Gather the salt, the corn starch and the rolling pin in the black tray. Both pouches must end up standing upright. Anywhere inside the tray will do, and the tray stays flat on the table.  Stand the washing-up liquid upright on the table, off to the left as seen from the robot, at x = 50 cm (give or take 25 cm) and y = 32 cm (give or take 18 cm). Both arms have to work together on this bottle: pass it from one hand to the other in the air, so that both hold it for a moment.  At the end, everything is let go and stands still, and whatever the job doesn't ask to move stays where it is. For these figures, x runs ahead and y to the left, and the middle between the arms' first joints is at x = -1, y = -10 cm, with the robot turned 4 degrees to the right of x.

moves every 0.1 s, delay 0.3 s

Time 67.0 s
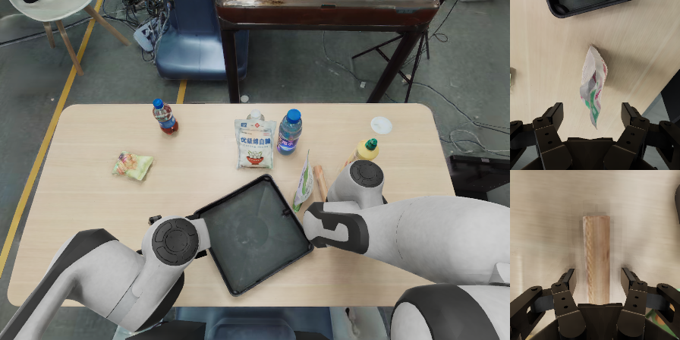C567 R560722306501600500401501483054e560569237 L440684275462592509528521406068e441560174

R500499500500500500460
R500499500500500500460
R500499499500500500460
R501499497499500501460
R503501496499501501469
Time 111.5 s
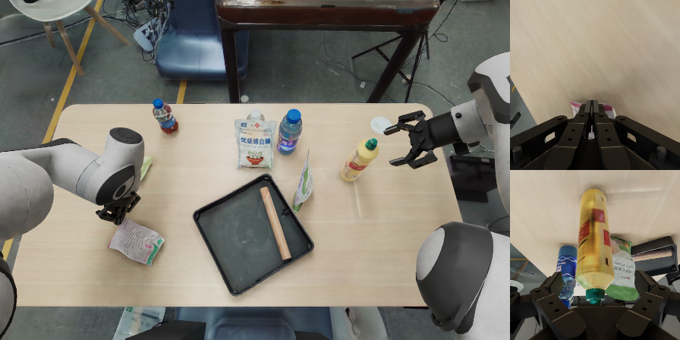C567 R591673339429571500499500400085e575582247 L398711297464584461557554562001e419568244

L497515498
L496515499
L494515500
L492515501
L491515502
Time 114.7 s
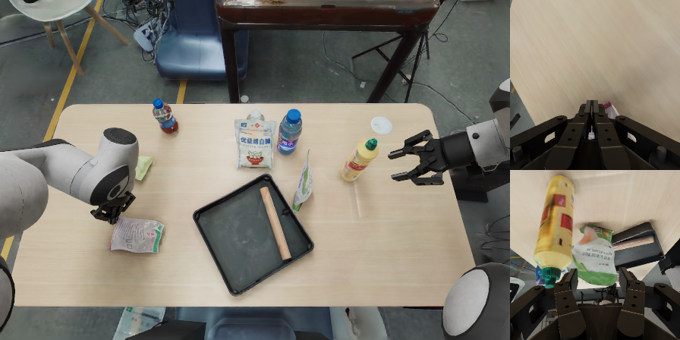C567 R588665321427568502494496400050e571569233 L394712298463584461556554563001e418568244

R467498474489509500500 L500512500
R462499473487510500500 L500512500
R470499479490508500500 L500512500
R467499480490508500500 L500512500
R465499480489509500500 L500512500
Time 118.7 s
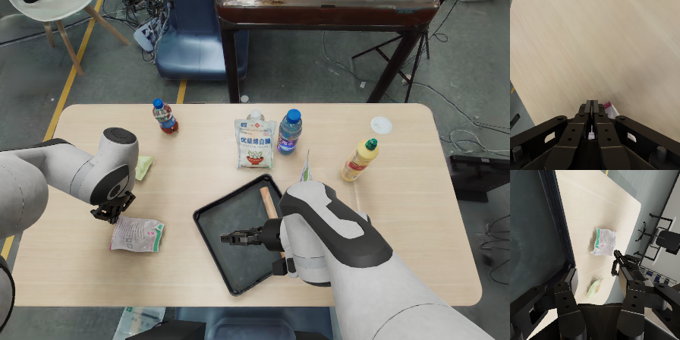C567 R484681281416554507446420473050e548556204 L394712298463584462556554563001e418568244

R456519512489508503500 L503512509
R451521512488510504500 L503512510
R459518511490507503500 L503512509
R457521511489507502500 L504512509
R456522513488509503500 L504512508
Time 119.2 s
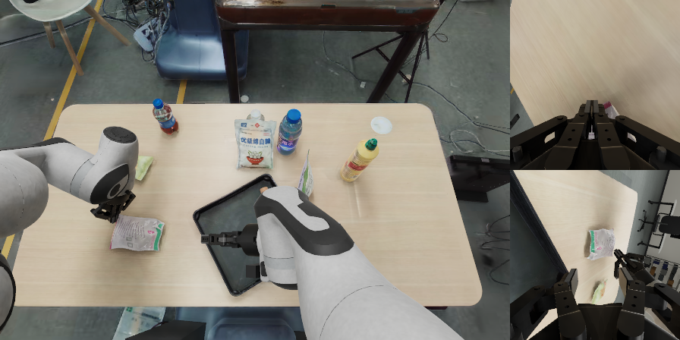C567 R471686280416553510447416488050e543557210 L394712299463585462556553563001e418568245

R450524514487510503500 L504512508
R458521512490507503500 L504512508
R456523512490507503500 L504512507
R455525513489509503500 L504512507
R450527514487511504500 L504512506
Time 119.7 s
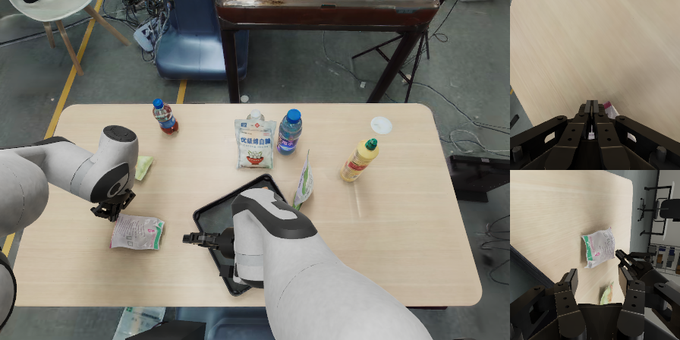C567 R458692280415552512448414503050e537561218 L394712300463585462557553563001e417569245

R458523512490508503500 L504512506
R459524512491506502500 L504512506
R463524513493505502500 L504511506
R464523514494505502500 L504511506
R466521513495504502500 L504511506
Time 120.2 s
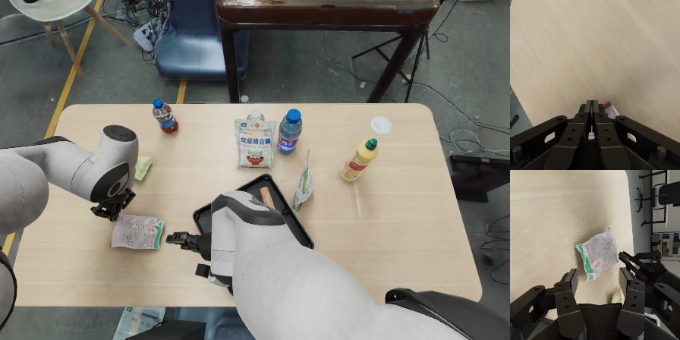C567 R446699280415551514451414517050e531566227 L394712300463585462557553563001e417569245

R470520512496504502500 L504512506
R475516511497503501500 L504512506
R479515511 L504512506
R482513511 L504511506
R483513511 L504511506
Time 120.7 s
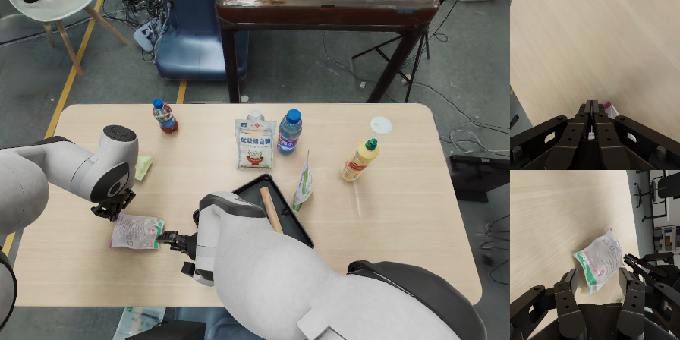C567 R438705281415551515453415525050e526572233 L394712300463585462557553563001e417569245

R484513511 L504512506
R484514510 L504512506
R484514510 L504512506
R486512510 L504511506
R487510510 L504511506
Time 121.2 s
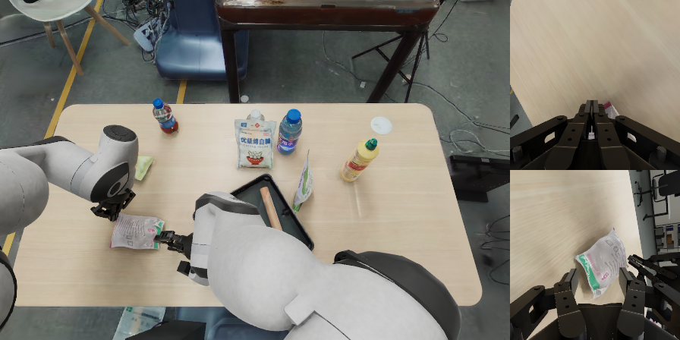C567 R435708281415551515454415526050e524574235 L394712300463585462557553563001e417569245

R488507510 L504511506
R489506510 L504512506
R489505509 L504512506
R490505509 L504512506
R491505507 L504511506
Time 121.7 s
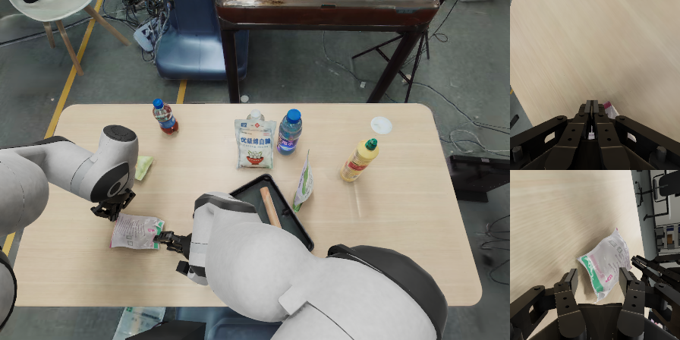C567 R434710282415551515454415526050e522576237 L394712300463585462557553563001e417569245

R494505505 L504511506
R497503504 L504511506
R500501502 L504511506
R501499502 L504511506
R502498500 L504512506
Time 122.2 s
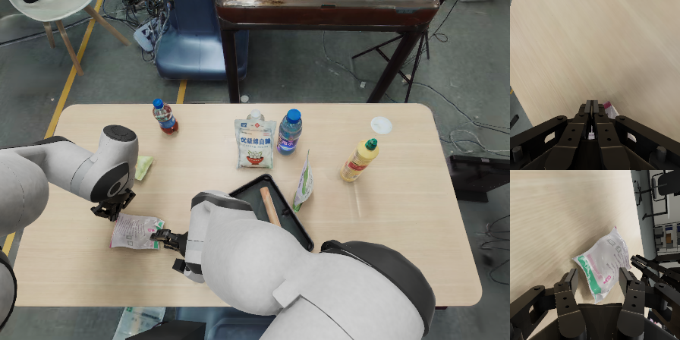C567 R431711283415551515454415526050e521578238 L394712300463585462557553563001e417569245

R502498500 L504512506
R501498499 L504511506
R501498499 L504511506
R501498498 L504511506
R501497499 L504511506
R501497499 L504511506
R501498499 L504512506
R501498499 L501512506
R501498499 L498513505
R501497499 L497513505
R501498499 L495513505
R501498499 L492513505
R501499498 L490513505
R501500498 L489514505
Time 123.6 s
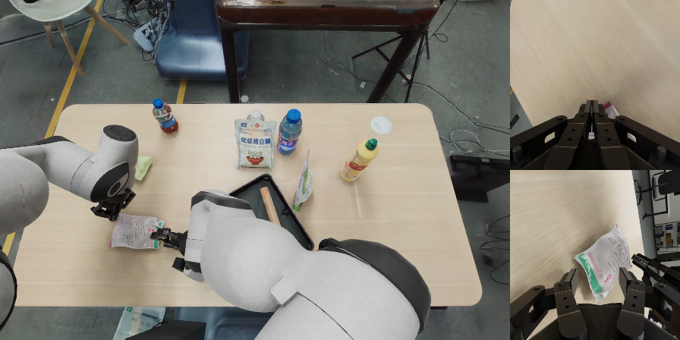C567 R431711284415551516454415526050e521579239 L394712300463585462557553563001e417569245

L491514505
L493514504
L495514503
L496514503
L496514503
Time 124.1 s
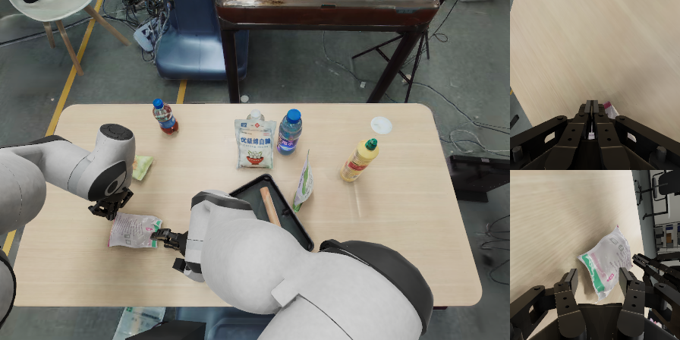C567 R431711284415551516454415526050e521578239 L392712301463585462557553563001e417569246

L496513503
L496513503
L496513503
L496513503
L496513503
L496513503
L496513503
L496513503
R496498515503502499511 L497512503
R493496530506504497511 L499510503
R492499527509500494508 L499510503
R492505518512496491500 L499510503
R492513509509495491500 L499510503
R492519504506496491500 L499510503
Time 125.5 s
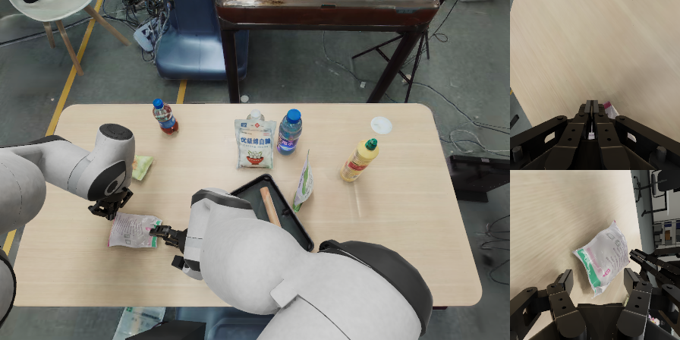C567 R431710287416551519454415525060e520578238 L392712301463585462557553563001e417569246

R492521504504498494500 L499510503
R492522506502499495500 L499510503
R491520508502499497500 L499510503
R489517510501500497500 L499510503
R487515511 L499510503
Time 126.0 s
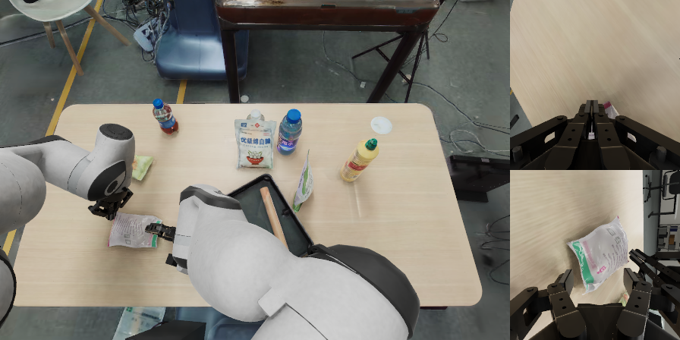C567 R428710289419554520448416516060e518579237 L392712301463585462557553563001e417569246

R485513511 L499510503
R485512509 L499510503
R486512509 L499510503
R490508508501500500500 L499510502
R491504507501500502500 L499509502
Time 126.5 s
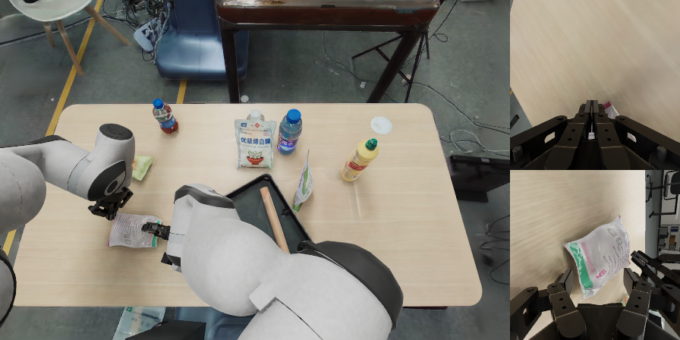C567 R424712290419555520447416515060e516581238 L392712301463585462557553563001e417569246

R493495507503500507500 L498509501
R493488507504500511500 L498509500
R494488506504500511500 L499509500
R495485506504500509500 L500509499
R495483505503500507500 L501509499
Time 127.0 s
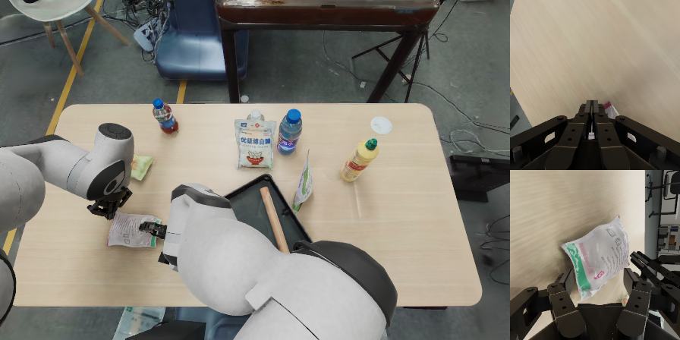C567 R423712291418554521448416514060e515582239 L391712301463585462557553563001e416569246

R495482504503499506500 L501509499
R495481503503499506500 L501509499
R496485502503499505500 L501509499
R498488501502499503500 L501509499
R500491500 L500509499
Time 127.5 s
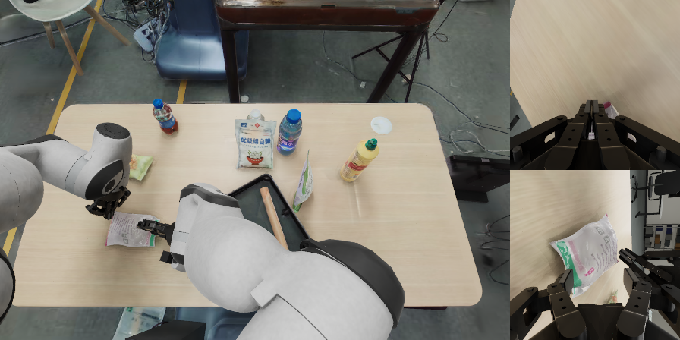C567 R421708292414546522456411513060e516581239 L390712301463585462557553563001e416569246

R500491500 L500509499
R500492499 L500509499
R501494498 L500508499
R502497497 L500509499
R502499497 L500509499
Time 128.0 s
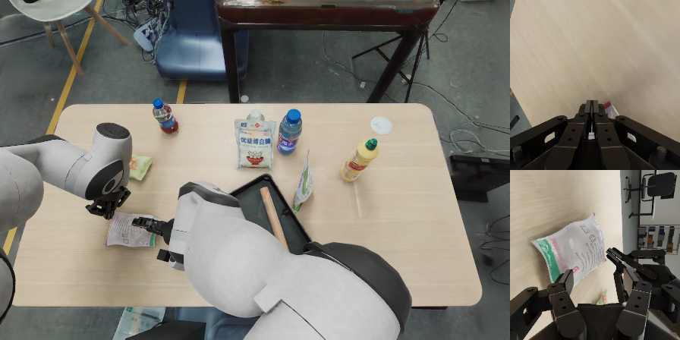C567 R420704293413543523458410511060e517580238 L390712301463585462557553563001e416569246

R502500497 L500509499
R502500498 L500508499
R502500499 L500508499
L500509499
L500508499
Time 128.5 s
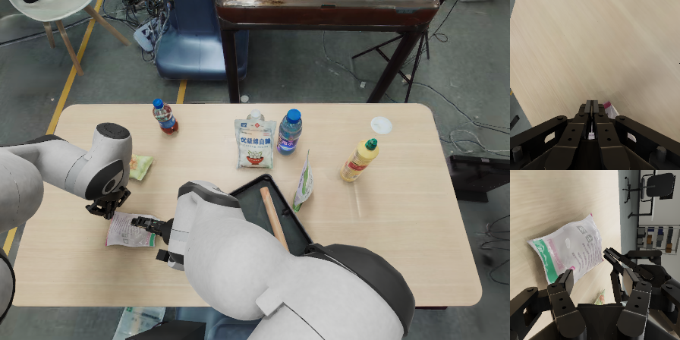C567 R420703293412543523459410510060e517579237 L390712301463585462557553563001e416569246

L500508499
L500508499
L500508499
L500509499
L500509499
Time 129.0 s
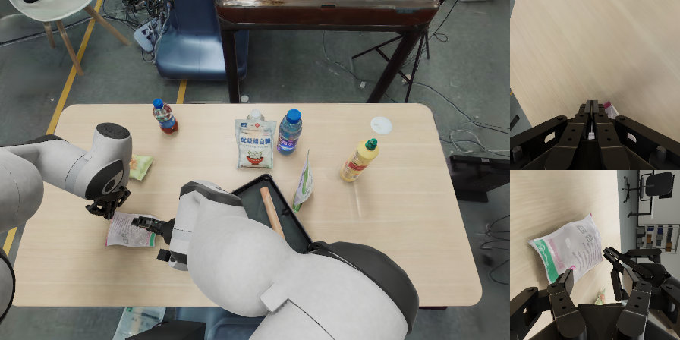C567 R420702293412542523459409511060e518579238 L390712301463585462557553563001e416569246

L500508499
L500509499
R499500494500497498500 L501499499
R499500488499493498500 L502490499
R504501488499493497500 L502488501
R511501491498496497500 L503486503
R516503495496500497500 L503486506
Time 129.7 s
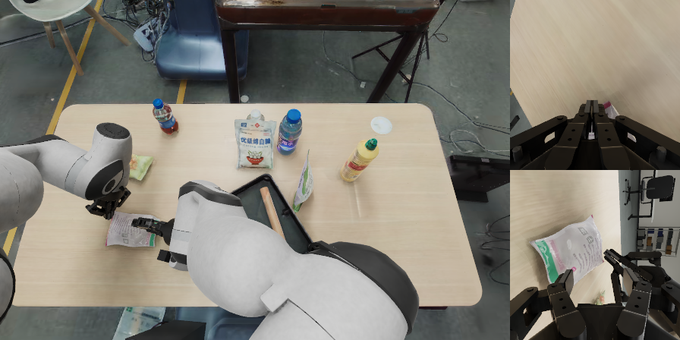C567 R420703292412543521458410509060e518579238 L390712301463585462557553563001e416569246

R517504497493503498500 L504487509
R516506497492504498500 L504492507
R513508498492504498500 L504497504
R510509498491504498500 L504503502
R507509499491504499500 L504508502
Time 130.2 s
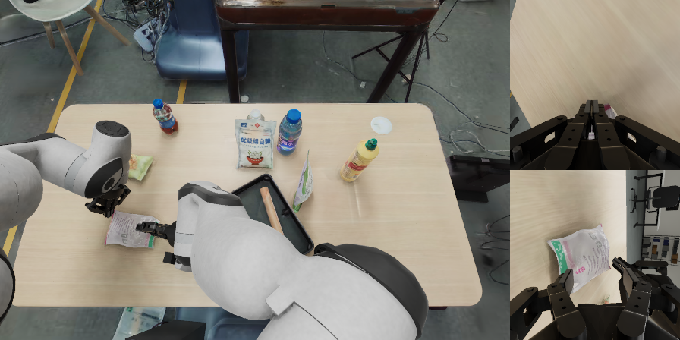C567 R424704289413547516454412509060e520578237 L390711303463585463558552563001e416569246

R504509500491504500500 L504507505
R503509501492504501500 L505508508
R501510501492504501500 L505508511
R500511501492504501500 L506509512
R498511501493503501500 L507509512
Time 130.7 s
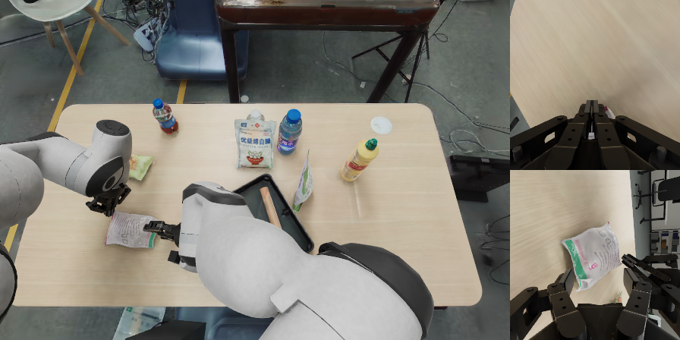C567 R428706289415550516453414518060e521578238 L390712304463585463558552563001e416570247

R497511501495502501500 L508509513
R497511502496502501500 L508508514
R497511502496502501500 L508508513
R496510502497501501500 L508508512
R496509503497501501500 L508508509
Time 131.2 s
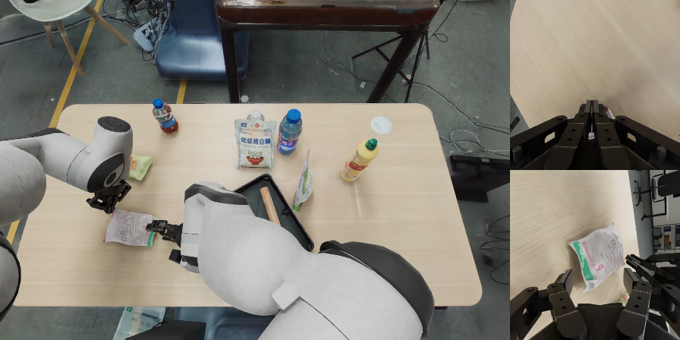C567 R429708289415550516454415523060e521578238 L389712306463585462557553562001e416571248

R496508503497501501500 L508508507
R495507503497501501500 L508507505
R495507503497501501500 L508507504
R495507504 L508507504
R496505504 L508507503
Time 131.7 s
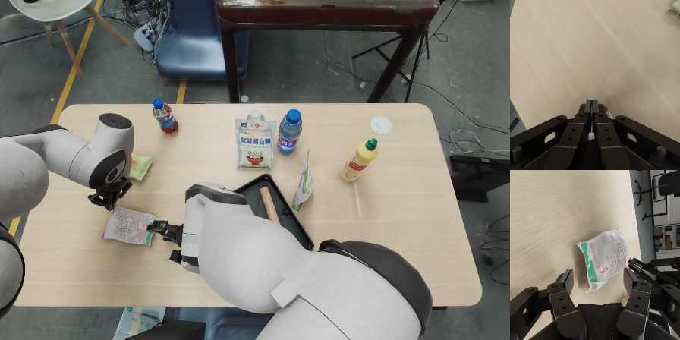C567 R429709289415551516453415524060e521578239 L390712309463585462557553562001e415572250

R497503503 L508506503
R498501502 L508506503
L508506503
L508506503
R501498499 L508506503
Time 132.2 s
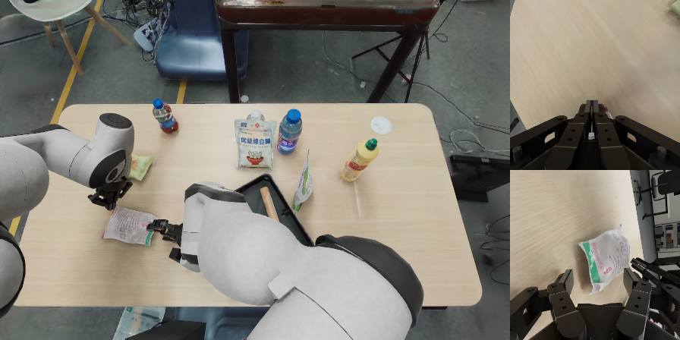C567 R428711289415551515454415527060e520580240 L390712309463585462557553562001e415572250

R501498499 L508506503
R501499499 L508506503
R501499499 L508506503
R501499499 L508507503
R501499499 L508506503
R501499499 L508506503
R498503498504504498500 L508506503
R494508498508507496500 L508506503
R490511497510505494500 L508506503
R488515496510500492500 L508506503
R487514500508498493500 L508506503
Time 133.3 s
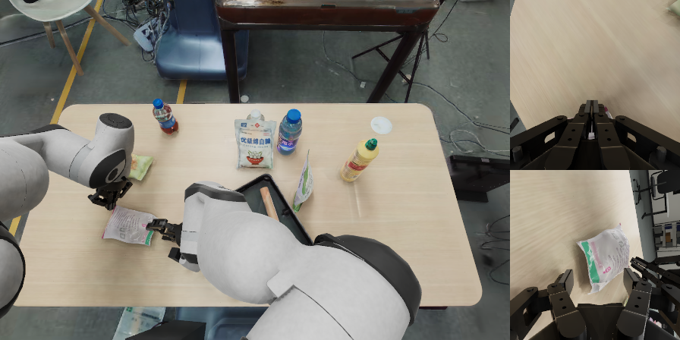C567 R428711290415550517455415526060e519581240 L390713309463585462557553562001e415572250

R486512507507499495500 L508506503
R485511512505501496500 L508506503
R484510513504501497500 L508506503
R484509512503501497500 L508506503
R484509511502501498500 L508506503
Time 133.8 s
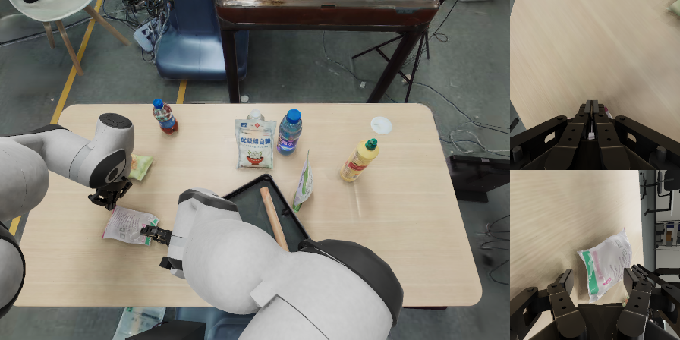C567 R423712288417552521451415519060e516582239 L390713309463585462557553562001e415572250

R488509509502502498500 L508506503
R490508508502502498500 L508507503
R491507507502502498500 L508506502
R493504507502501499500 L508506502
R493502507503501500500 L508506501
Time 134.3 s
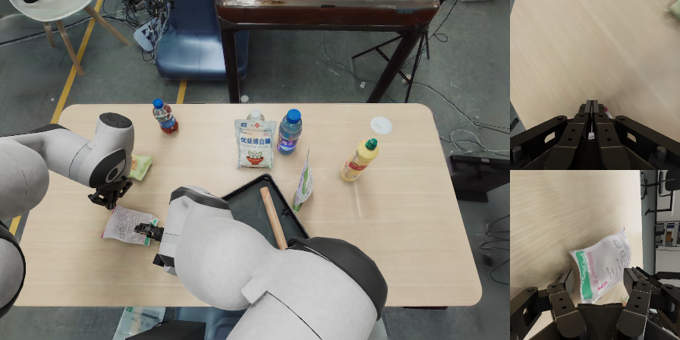C567 R419713290418552522451415518060e514584240 L390713309463585463557553563001e415573250

R494497507504501503500 L508506501
R493492507504502505500 L508506501
R494492506504502505500 L508506501
R495494506504502504500 L508506500
R497495505504501503500 L508506499
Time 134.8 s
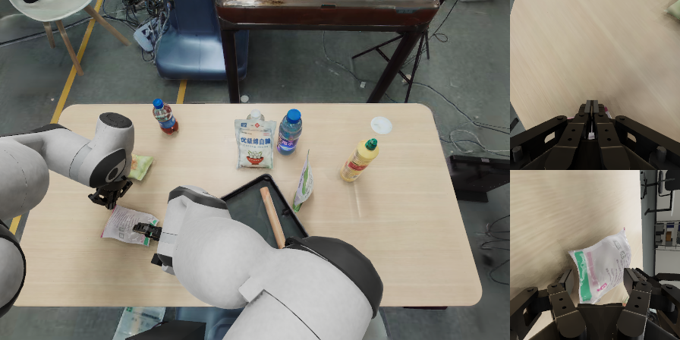C567 R417713290417552522451415518060e513585240 L390713310463585463557553563001e415573250

R498496505504501502500 L508505499
R498496505503501502500 L508505499
R498497505503501502500 L507505498
R498497504503501502500 L507504498
R498498502 L507504498
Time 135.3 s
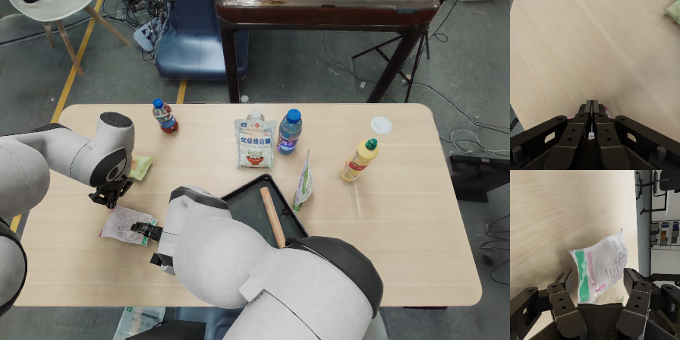C567 R416712291416549523453413517060e513585240 L390713310463585463558553563001e415573251

R498499500 L507504498
R498499499 L507504498
L507504497
L507504497
L507504498
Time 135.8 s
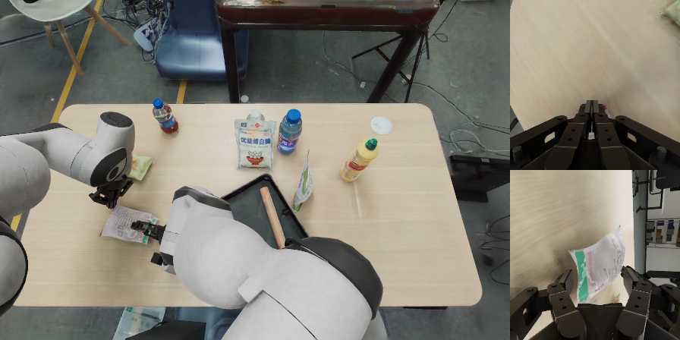C567 R416711292415547525455412515060e513585240 L390713310463585463558553563001e415573251

L507504498
L507504498
R501495501500501504500 L507504498
R501490501500501508500 L507504498
R501485501501501512500 L507504497
R501481501501501515500 L507504497
R500482502502501513500 L507503497
R500485503502501510500 L507503497
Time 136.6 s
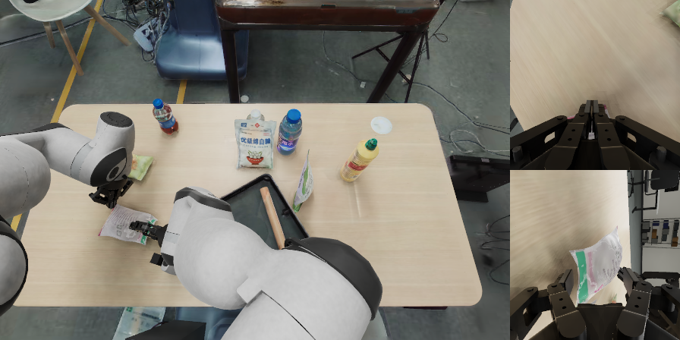C567 R415710292413543525459410515060e513585240 L390713310463585463558553563001e415573251

R496492502501501506500 L507503497
R492497502501501504500 L507502497
R491500502 L506502498
R490502502 L505501498
R488504502 L505501498
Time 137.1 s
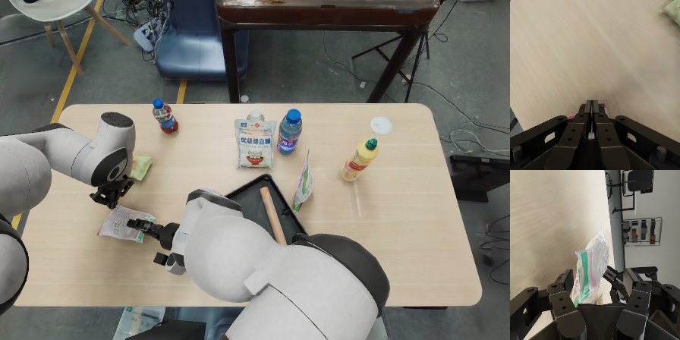C567 R414706293409531527472405514060e514585241 L390714310463585462558553563001e415574251

R485505503 L505500498
R486505503 L505500498
R485506504 L504500498
R486507504 L503500498
R488507503 L502500498
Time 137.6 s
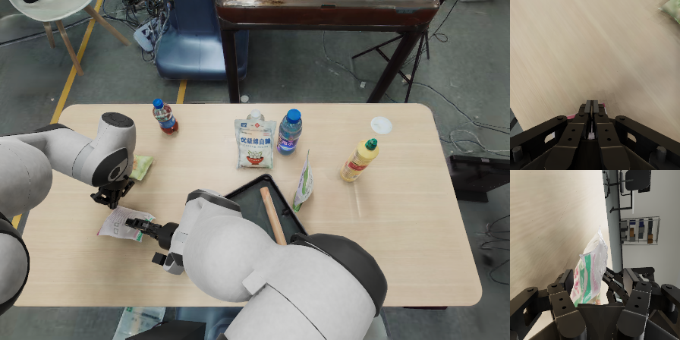C567 R413706293409530527473405513060e514585242 L391714310464585462558552563001e415574252

R491507502
R492506502
R494506501
R494505501 L499498499
R495505501 L499498500
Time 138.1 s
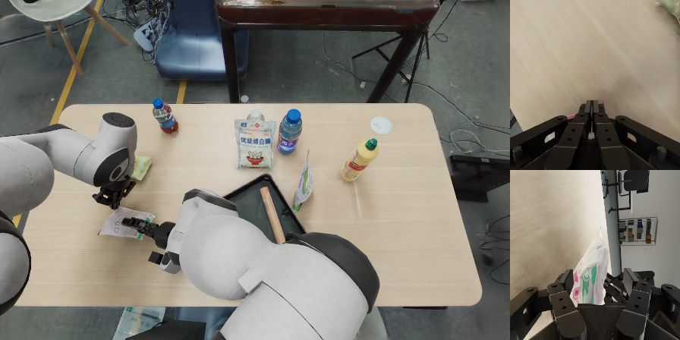C567 R411706294408529527474404513060e513587242 L392715310465585462558552563001e415574252

R495505501 L499498500
R497505501 L499498500
R500504502 L499498500
R502502502 L499498500
R503501501 L499498501
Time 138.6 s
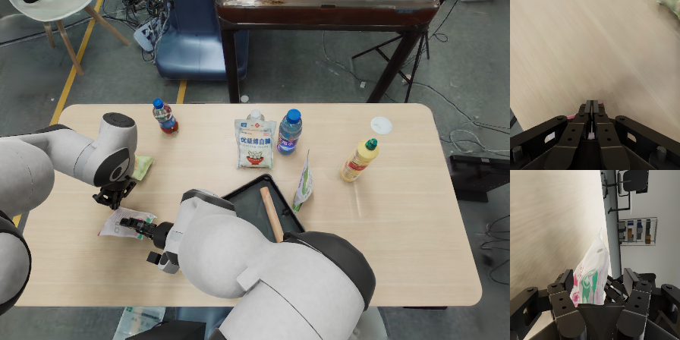C567 R409706294408529527474404513060e512588243 L392715310465585461558552562001e415574252

R503500500 L499498501
R502500499 L499498501
R502500499 L498498501
L498498501
L498498501
